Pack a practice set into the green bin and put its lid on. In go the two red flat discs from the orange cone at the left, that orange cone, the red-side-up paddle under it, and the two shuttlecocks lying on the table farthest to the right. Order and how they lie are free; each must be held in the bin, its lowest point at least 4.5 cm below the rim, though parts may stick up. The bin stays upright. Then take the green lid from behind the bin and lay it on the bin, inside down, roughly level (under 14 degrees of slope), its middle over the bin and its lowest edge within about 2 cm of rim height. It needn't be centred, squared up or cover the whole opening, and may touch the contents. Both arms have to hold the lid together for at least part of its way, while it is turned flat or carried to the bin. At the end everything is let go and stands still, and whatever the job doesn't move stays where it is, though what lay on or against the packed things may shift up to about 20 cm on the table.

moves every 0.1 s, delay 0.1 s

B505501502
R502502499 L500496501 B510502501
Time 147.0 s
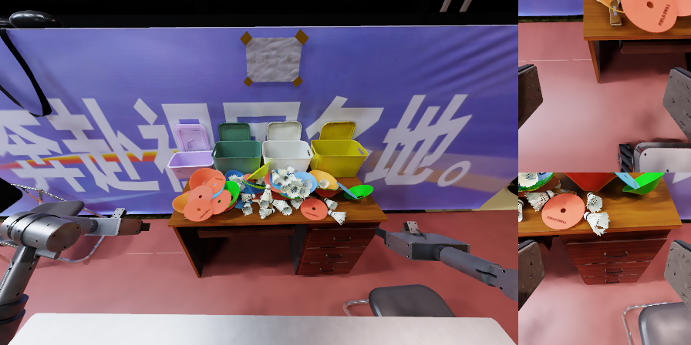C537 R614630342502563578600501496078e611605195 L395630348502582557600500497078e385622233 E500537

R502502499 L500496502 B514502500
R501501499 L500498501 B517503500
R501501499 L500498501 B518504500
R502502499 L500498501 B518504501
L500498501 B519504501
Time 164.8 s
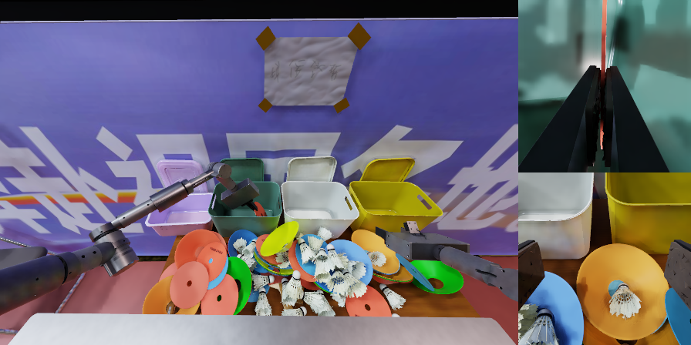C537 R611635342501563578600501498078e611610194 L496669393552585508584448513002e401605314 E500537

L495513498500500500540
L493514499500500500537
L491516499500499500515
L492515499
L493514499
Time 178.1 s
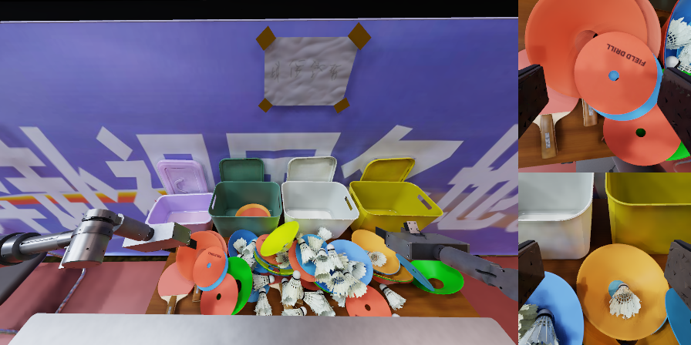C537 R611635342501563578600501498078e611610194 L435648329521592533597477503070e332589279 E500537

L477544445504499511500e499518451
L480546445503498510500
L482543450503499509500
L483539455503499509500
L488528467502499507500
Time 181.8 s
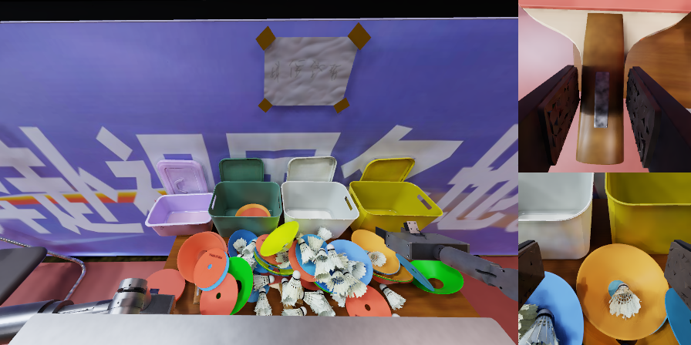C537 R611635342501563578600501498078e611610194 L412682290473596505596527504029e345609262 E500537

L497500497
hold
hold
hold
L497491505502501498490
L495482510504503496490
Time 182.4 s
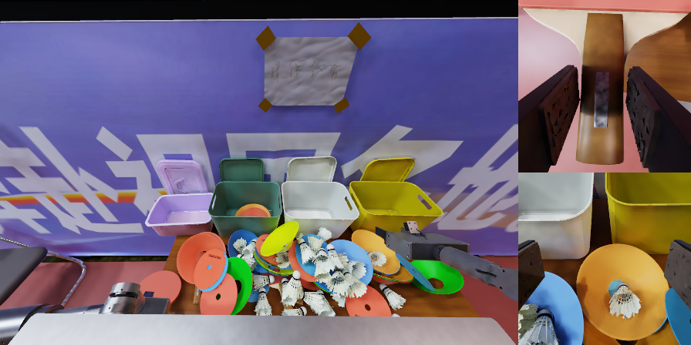C537 R611635342501563578600501498078e611610194 L410681289474596506596526504029e341606259 E500537

L490466519508506492490
L487454525512508489490
L487447534513510488490
L490445539513513488490e458431479
L500451548510517491490e472446494
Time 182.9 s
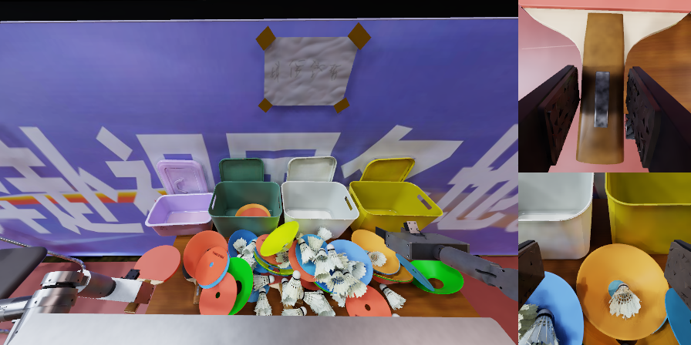C537 R611635342501563578600501498078e611610194 L406660303495596526599508492029e325586257 E500537

L509460554507520493490
L523468560504522495490
L528474562502522498490
L534477564502523498490e516509556
L536479564501523498490e521512555
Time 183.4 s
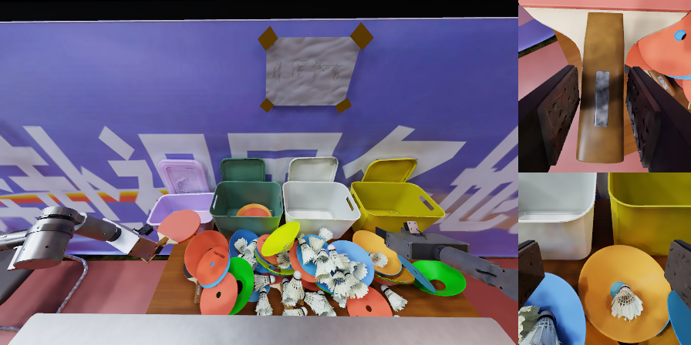C537 R611635342501563578600501498078e611610194 L415643332516594531589500455029e320571270 E500537

L538482562501523499490
L541482562501524499490
L544485559501525499490
L547487557500525500490
L550492552500526500490e553508555
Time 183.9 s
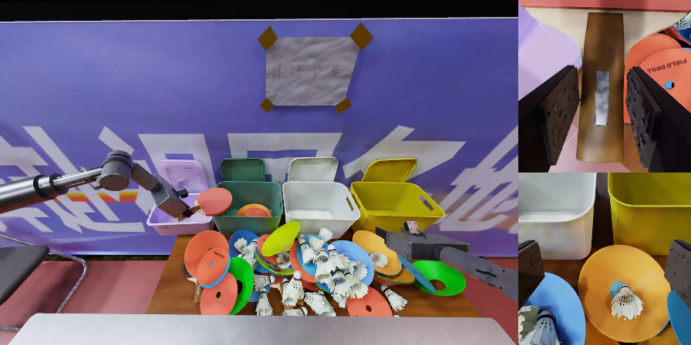C537 R611635342501563578600501498078e611610194 L434636364528594521559500419029e336574300 E500537

L554494551500528500490e560506553
L557498547499528500490
L558500546500528501490
L549521536500523501490
L539541527499518500490
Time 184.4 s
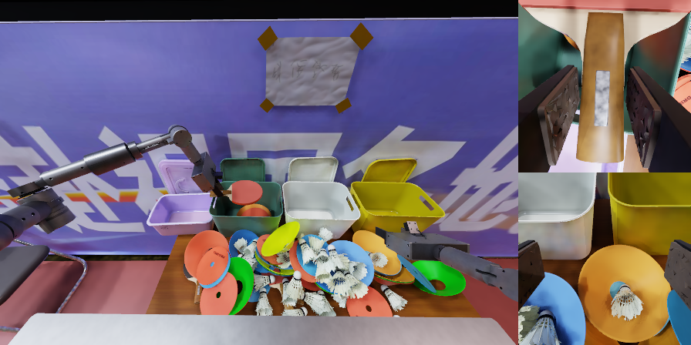C537 R611635342501563578600501498078e611610194 L460637390534594504512500401029e366576325 E500537

L521558513499509500490
L507567502e522532490
L501565498e516533486
L500561497
L500545498
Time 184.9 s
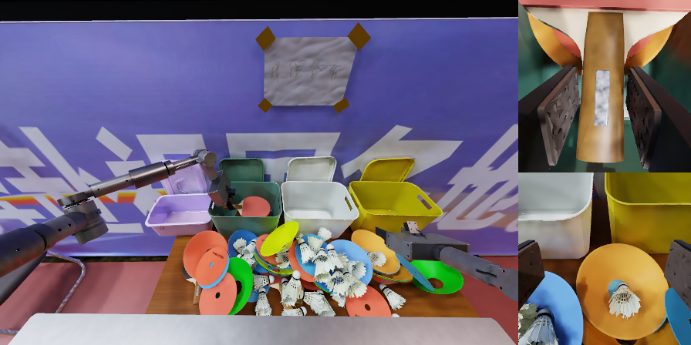C537 R611635342501563578600501498078e611610194 L466669394533594499500499400029e384586326 E500537

L502529498
L500522500
L500519499
L501512499500500500524
L500506500500500500524
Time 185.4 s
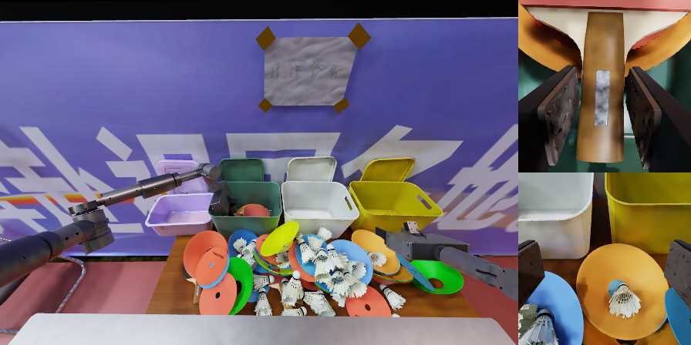C537 R611635342501563578600501498078e611610194 L466683394533594499500499400032e388591324 E500537

L500502500500500500516
hold
hold
hold
R501502490499498500488 L500491500
R503504480498495499488 L500482500
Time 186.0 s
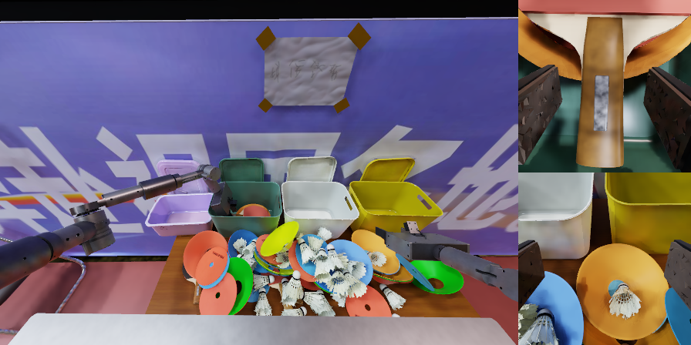C537 R611635341500563577600501499074e613606192 L467683393533594499500499400052e388591324 E500537

R506510462497490499495 L501470500
R509514448496487499500 L499460501
R512519435494486498500 L497450501
R512519430493484498500 L496443501
R513524429492483498500 L495438502
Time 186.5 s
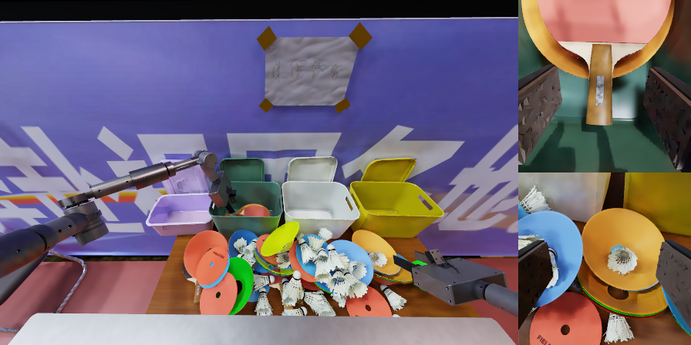C537 R615641318486567573598498521067e631575175 L467664393533594499500499400052e383586326 E500537

R511525436492484499500 L495435502e490484506
R509518458494491500500 L497462502e496494502
R512531466493491498500e499497499 L498462504506501497500
R514547463491485496500 L495445506510502495500
R514555473491486496500 L491441513519504491500
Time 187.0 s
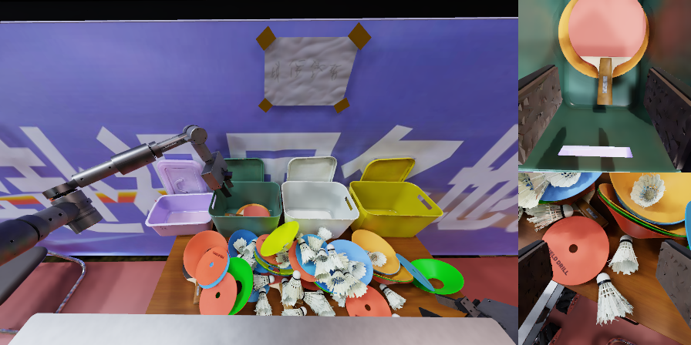C537 R621656291472577557589498546067e650543176 L466637394536593503498504400052e375580327 E500537

R513556488492488495500 L491446518526505487500
R509542496494491496500 L489456519528504486500
R506527498496494497500e510522512 L488463520528504486500e464525464
R502512499498497499500e501513503 L490469517526504487500e473527465
R500503501 L491473514523504488500
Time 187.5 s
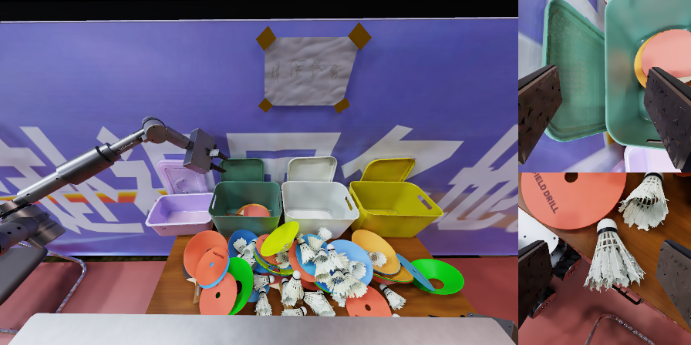C537 R626677285469585543579499561067e659554184 L462609405558571540497552414052e356583316 E500537

L494481509516503492500
L495491506509501495500
L497495503505501497500
hold
hold
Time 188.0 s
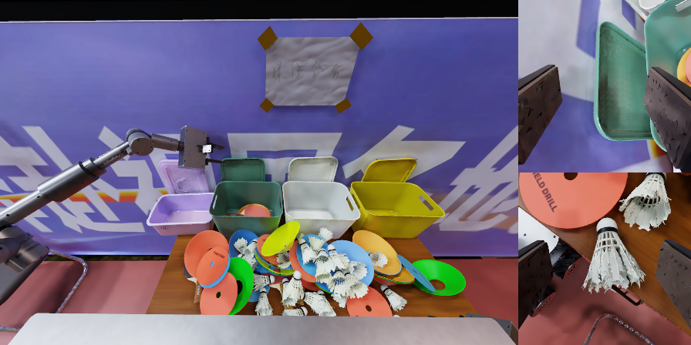C537 R627678285468585542579499561067e659555184 L460602409567553552501569428052e350590306 E500537

hold
hold
R498508504500497500487
R495516508500495500487
R492524513500492500495
R491529516500490500500
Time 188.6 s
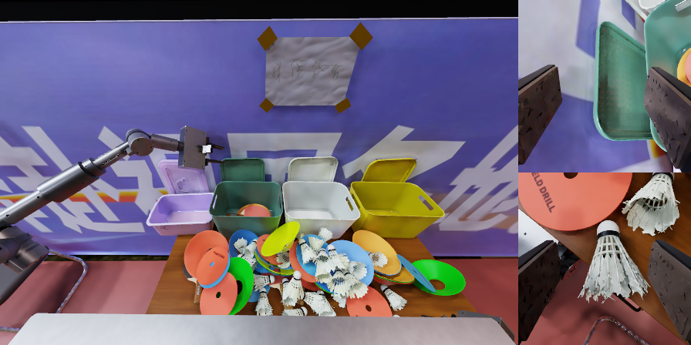C537 R625682287466585541576499565055e661560187 L460602409567553552501569428052e350590306 E500537

R494525513501493500500
R496519508501497500500
R498517503
R499516501
R500509500500500501472
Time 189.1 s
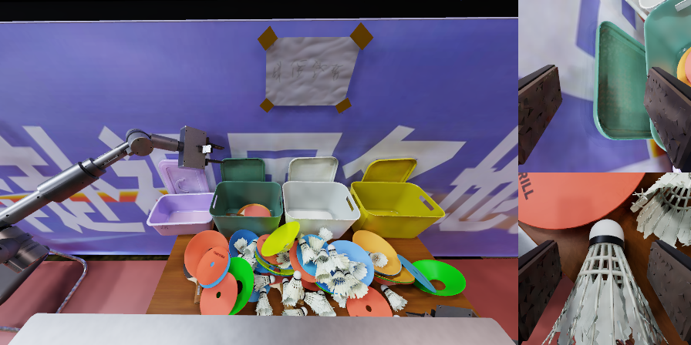C537 R623694291463585538570499571055e662572193 L460602409567553552501569428052e350590306 E500537

R500502501500500501472
R500500500500500500489
R500500500500500500494
R500499500500500500494
R500500500500500500494
R499491500500500500505
R499481500
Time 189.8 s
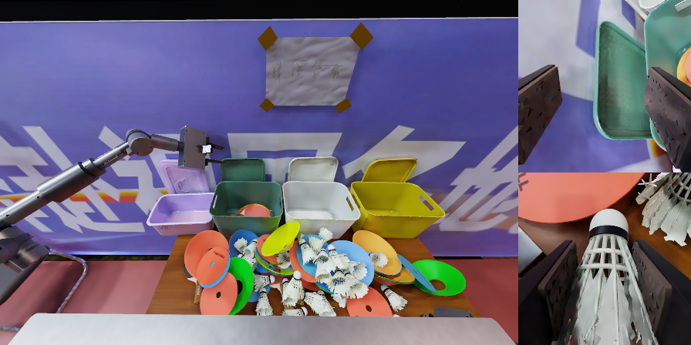C537 R623695291462584538570499572033e662573193 L460602409567553552501569428052e350590306 E500537

R499468499
R499459499
R499466499e501476492
R500476499e498484493
R500487499
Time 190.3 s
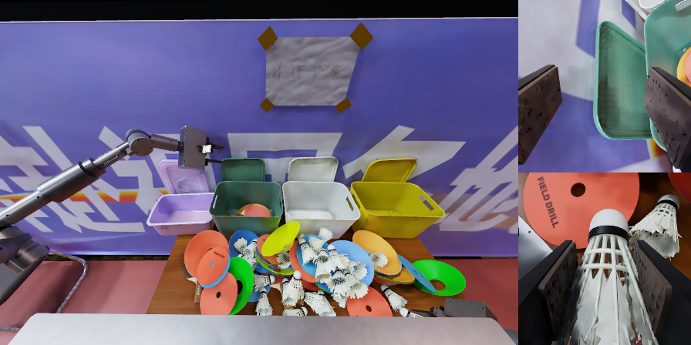C537 R622679292462584538570499571033e664562191 L460602409567553552501569428052e350590306 E500537

R500497499
hold
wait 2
R498491500501502500500
R496481500502504501500
R493464500504509503500
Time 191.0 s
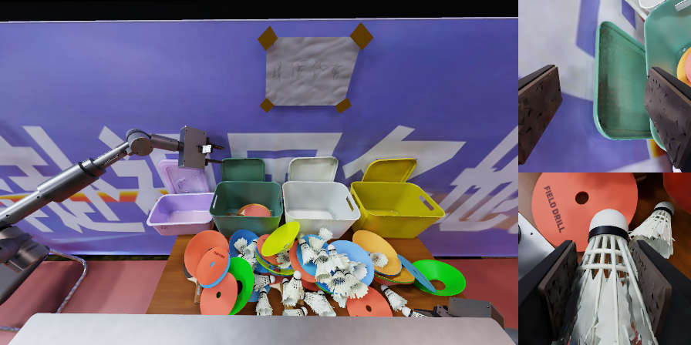C537 R621674291463584539571499570033e663558188 L460602409567553552501569428052e350590306 E500537

R491452500506512505500
R484444505506513505500
R479441509505515505500
R467450520504512503500e484486489
R459460529502510501500e486522493
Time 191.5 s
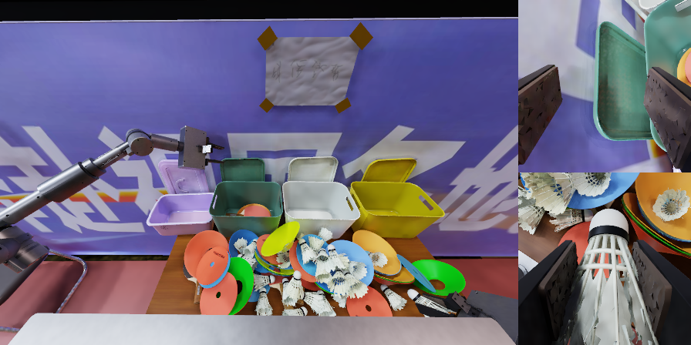C537 R612648295467577555586500551033e651546178 L460602409567553552501569428052e350590306 E500537

R454470538501505498500
R454477543500504498500
R451480545500504499500
R450480547501504498500
R448481548500504499500
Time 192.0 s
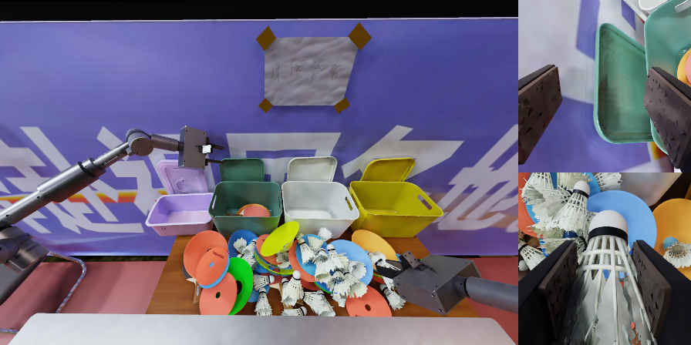C537 R588635314475578557591500541032e640587189 L460602409567553552501569428052e350590306 E500537

R447483549500505500500
R446485549500506500500
R445488548499506500500
R447491549499506500500
R448494546498506500500
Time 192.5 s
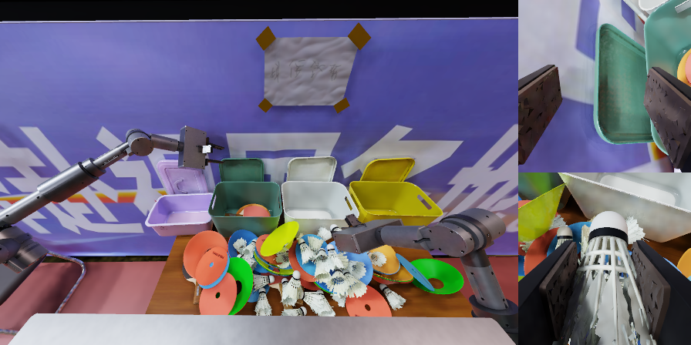C537 R561630338483580557595499530032e613629239 L460602409567553552501569428052e350590306 E500537

R447497546498507500500
R447498547498507500500
R448500546498507499500
R448500546498507499500
R448500546498507500500
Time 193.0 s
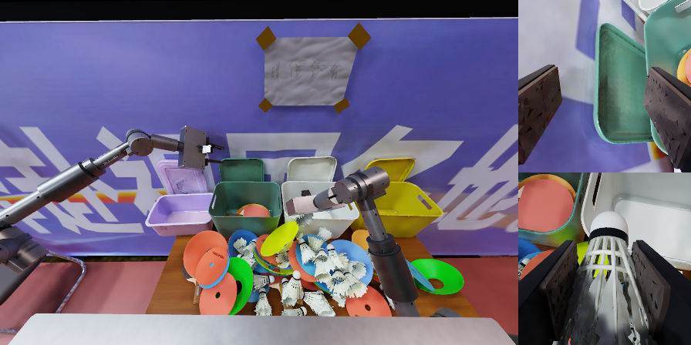C537 R535630362492584554599499516032e586628271 L460602409567553552501569428052e350590306 E500537

R449500545498507500500
R449503546498507499500
R450505546498507499500
R458522540498506500500e479472535
R465537535498505500500e487478527
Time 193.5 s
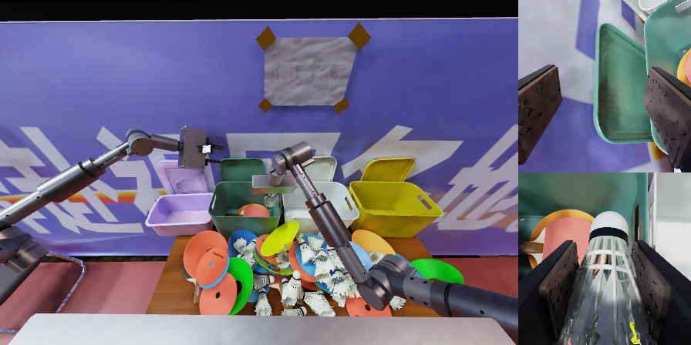C537 R508634386499586551600499502032e566615291 L460602409567553552501569428052e350590306 E500537

R480553525
R489560517
R495559511
R497551508
R498537505
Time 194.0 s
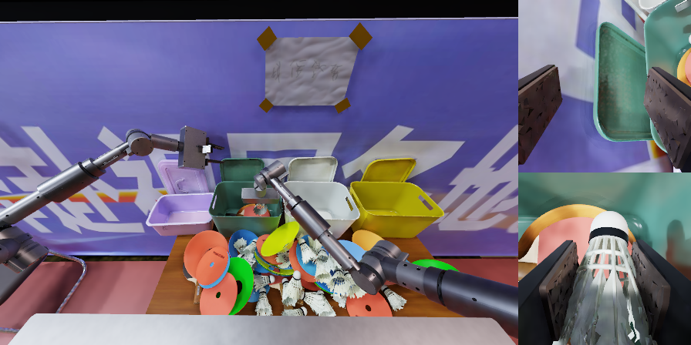C537 R500663397501587549600499499032e563611296 L460602409567553552501569428052e350590306 E500537

R499526502
R500519501
R500517500
R500508500500500500522
R500499500500500500522
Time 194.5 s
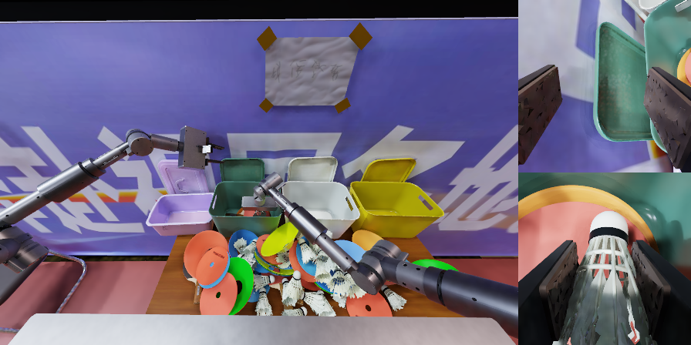C537 R499675398501587549600499499039e563611296 L460602409567553552501569428052e350590306 E500537

R500497501500500500508e504500504
Re504500504
hold
hold
hold
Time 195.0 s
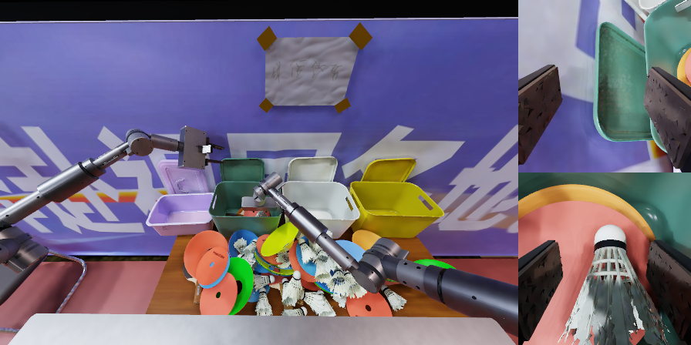C537 R499675398501587549600499499054e564611297 L460602409567553552501569428052e350590306 E500537

R500491500
R500481499
R501466498
R502457497
R506446493
R510438488
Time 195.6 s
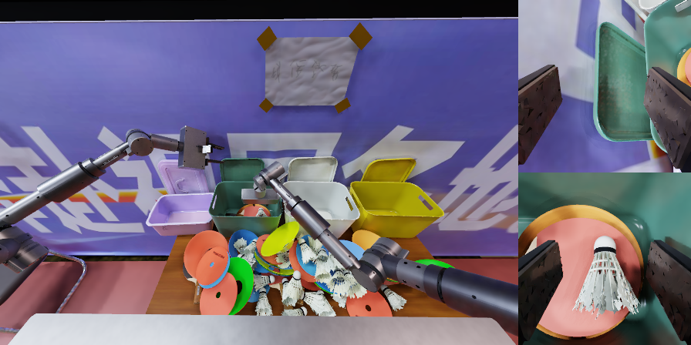C537 R500659397502587549600499499054e565611297 L460602409567553552501569428052e350590306 E500537

R520441479501498500500
R527448472502496501500
R539470461502495501500
R546485455503493501500
R550497451502493500500e546531462
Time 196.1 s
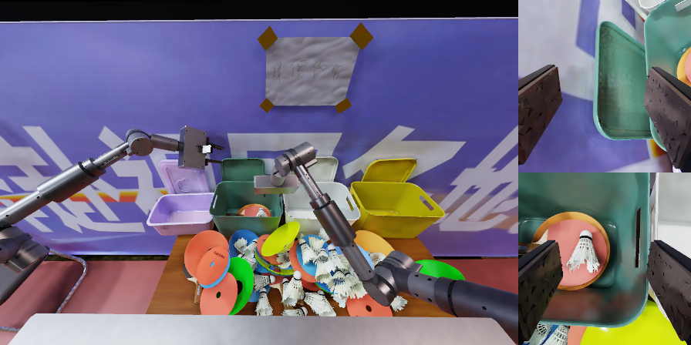C537 R515633382497585553600500506054e573618290 L460602409567553552501569428052e350590306 E500537

R551499452503492500500e549527460
R551500452503492500500
R550500452502493500500
R550500451502492500500
R550500452503492501500
